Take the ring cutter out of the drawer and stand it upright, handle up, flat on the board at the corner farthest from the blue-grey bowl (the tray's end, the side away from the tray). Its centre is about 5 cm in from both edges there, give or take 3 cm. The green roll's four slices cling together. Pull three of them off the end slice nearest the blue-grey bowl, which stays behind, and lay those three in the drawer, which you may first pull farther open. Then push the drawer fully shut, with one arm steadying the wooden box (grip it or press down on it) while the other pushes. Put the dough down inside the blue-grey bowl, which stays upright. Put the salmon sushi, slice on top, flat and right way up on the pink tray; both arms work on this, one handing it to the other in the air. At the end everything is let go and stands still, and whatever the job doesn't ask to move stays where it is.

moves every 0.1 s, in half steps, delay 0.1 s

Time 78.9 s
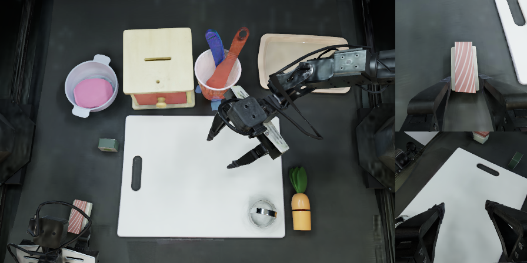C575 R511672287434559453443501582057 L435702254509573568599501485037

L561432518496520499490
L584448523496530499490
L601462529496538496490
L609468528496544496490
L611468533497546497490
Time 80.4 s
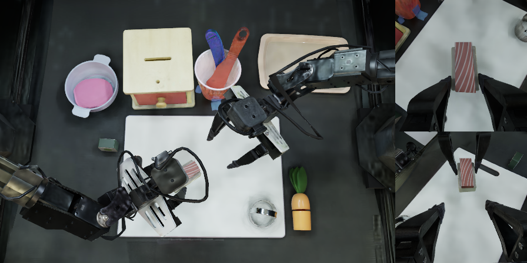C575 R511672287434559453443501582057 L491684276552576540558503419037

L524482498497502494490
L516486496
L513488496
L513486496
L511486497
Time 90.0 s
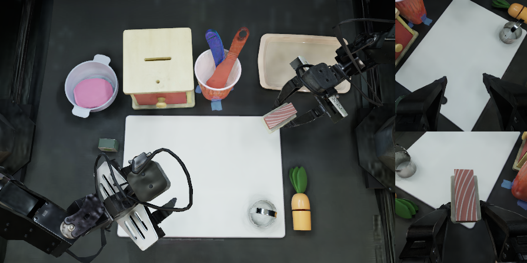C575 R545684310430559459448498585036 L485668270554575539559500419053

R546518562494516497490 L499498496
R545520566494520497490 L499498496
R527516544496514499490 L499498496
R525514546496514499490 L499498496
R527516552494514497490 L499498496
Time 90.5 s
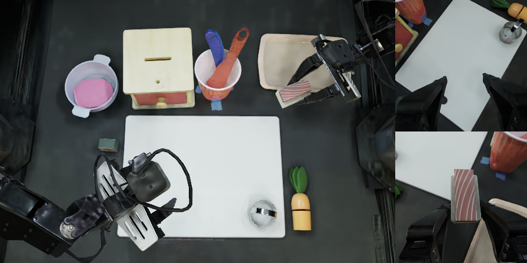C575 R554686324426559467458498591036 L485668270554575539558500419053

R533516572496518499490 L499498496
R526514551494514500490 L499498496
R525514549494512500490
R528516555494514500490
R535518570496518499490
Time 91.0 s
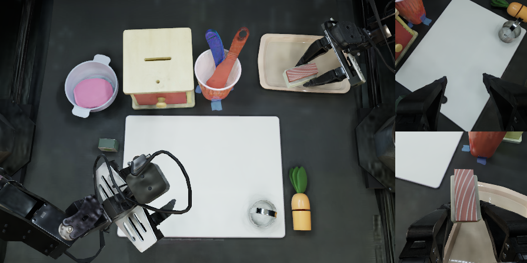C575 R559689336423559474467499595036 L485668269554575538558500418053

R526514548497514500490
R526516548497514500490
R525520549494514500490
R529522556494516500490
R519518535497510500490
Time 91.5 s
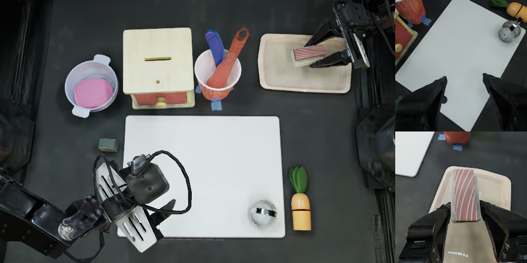C575 R565691350421559483479499598036 L485668269554575538558500418053

R510528515
R504536504
R504540504494504500490
R503530503494504500490
R503528500
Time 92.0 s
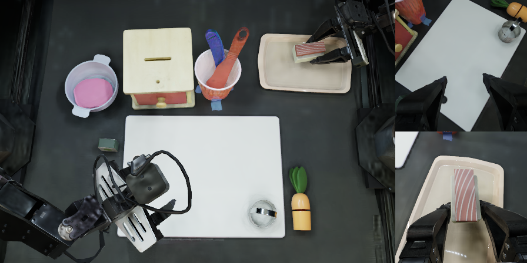C575 R567697353420559485481499598036 L485668269554575538558500418053

R501524499
R501524499
R501524499
R503520497
R501518496
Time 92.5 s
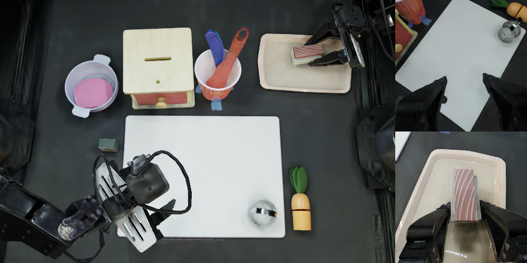C575 R567701354420559486481499598036 L485668269554575538558500418053

R501518496
R501514496
R501510496
R501508496
R501506496
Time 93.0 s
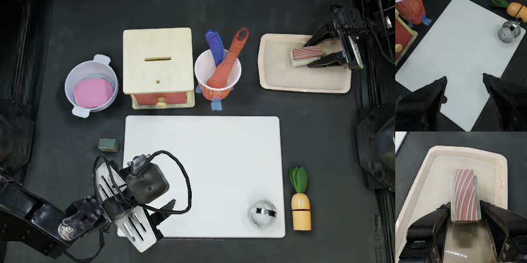C575 R567702354420559486482499598036 L485668269554575538558500418053

R501506496
R501506496
R501506496
R501506496
R501506496
R501504496
R501504496
R501504496
R501504496499500499520
R501504496499500499520
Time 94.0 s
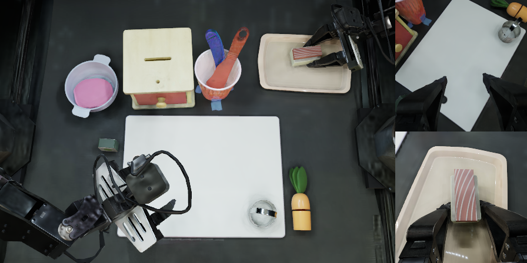C575 R567702354420558486483500598037 L485668269554575538558500418053

R501504496499500499517
R501504493
R501504493
R501504493
R501504493
R501506493
R501504493
R506490494
R508478494
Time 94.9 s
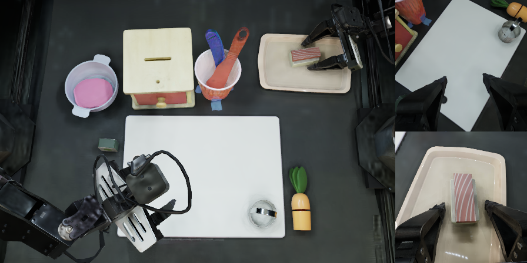C575 R567702354420558486483500599055 L485668269554575538558500418053

R518450498
R523426503
R534404508
R541394512
R540404514
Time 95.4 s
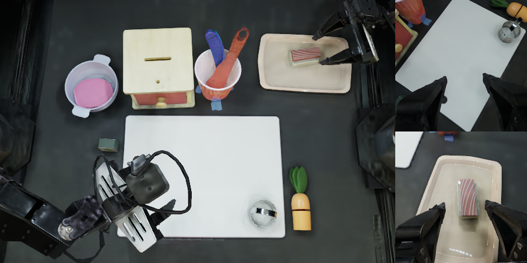C575 R572690354421559484482502598055 L485668269554575538558500418053

R534422511
R520454508
R509476506
R501486507
R500490506
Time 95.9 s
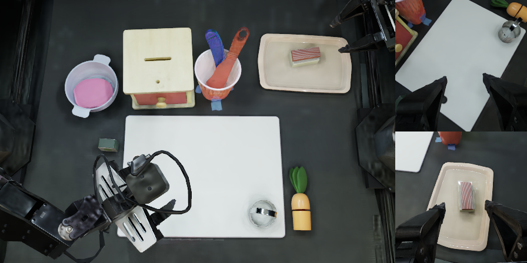C575 R577680354421559484481501598055 L485668269554575538558500418053

R499490507
R500490508
R500490506
R500490506
R500490508
R500490508
R500490506
R500492506
R499492507
R499492507
R500492506
R499492507
R499490507
R500492506
R499492507
R500492506
R500492506
R500492506
R500492506
R499492507
R500492506
R499494504
R499494504
R499494504
R500496506
R500496506
R500496503
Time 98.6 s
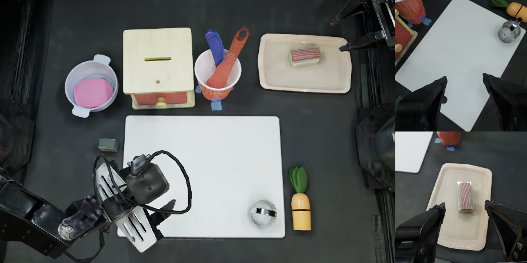C575 R577679355420559485482501598055 L485668269554575538558500418053

R500496503
hold
hold
hold
hold
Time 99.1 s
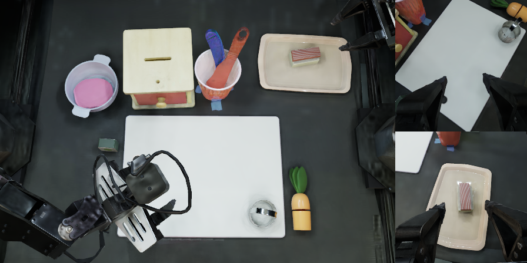C575 R577679355420559485482501598055 L485668269554575538558500418053

hold
hold
hold
hold
hold
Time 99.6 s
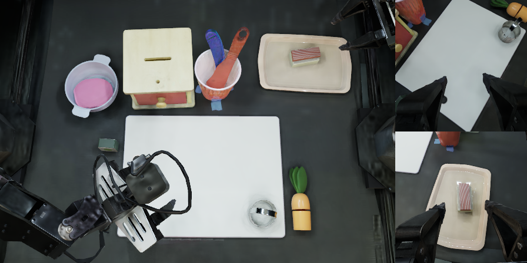C575 R577678355420558485482501598055 L485668269554575538558500418053

done
